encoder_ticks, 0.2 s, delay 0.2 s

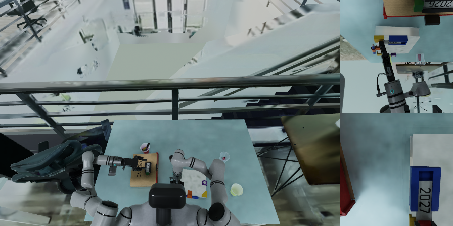R joints 64 106 -125 -82 -106 -100 257, 207 -54 73, -27 3 -96, -10 -100 0, 20. L joints -21 -87 78 61 61 104 90, 296 147 262, 0 -97 -24, 100 0 1, 43. Camera -72 -48 1233, 62 4 -78, 2 -100 -3
2777,3253,627,1117,847,906,4970,20,1808,1062,2933,2747,2742,3233,3067,43

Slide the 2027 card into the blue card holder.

2789,3249,634,1158,850,912,4936,18,1808,1062,2933,2747,2742,3233,3067,44
